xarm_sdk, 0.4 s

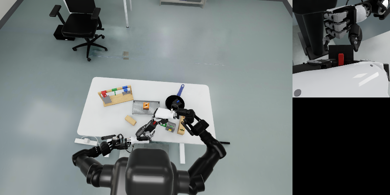R 339 -48 185, -57 49 -66, 45 86 25, 9, tips -54 122 195, -56 170 188, -63 128 153, -84 130 144, -104 131 134. L 303 -20 147, 89 -44 -9, -45 -86 -26, 64, tips 39 110 194, 40 195 190, 56 130 159, 76 134 150, 96 137 141. Camera 67 10 1147, 43 2 -90, 7 -100 2
right.set_servo_cartesian([339.0, -47.5, 185.1, 159.5, -45.3, 167.6])
right.set_gripper_position(76)
right.move_thumb(-53.9, 121.8, 195.4)
right.move_index(-56.1, 169.8, 187.8)
right.move_middle(-63.5, 128.2, 152.5)
right.move_ring(-83.9, 130.4, 144.1)
right.move_little(-103.5, 130.9, 133.8)
left.set_servo_cartesian([302.9, -19.6, 147.4, -108.4, -74.2, -98.7])
left.set_gripper_position(585)
left.move_thumb(38.7, 110.5, 194.1)
left.move_index(39.8, 195.0, 189.7)
left.move_middle(55.6, 130.4, 158.9)
left.move_ring(75.7, 134.4, 150.0)
left.move_little(95.5, 137.3, 140.7)

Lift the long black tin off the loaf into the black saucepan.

right.set_servo_cartesian([339.2, -47.7, 185.4, 159.4, -45.3, 167.7])
right.set_gripper_position(0)
right.move_thumb(-53.9, 121.7, 195.4)
right.move_index(-56.1, 170.0, 187.8)
left.set_servo_cartesian([300.1, -16.9, 147.1, -108.9, -74.4, -98.1])
left.set_gripper_position(645)
left.move_thumb(38.7, 109.3, 194.1)
left.move_index(39.4, 196.0, 189.1)
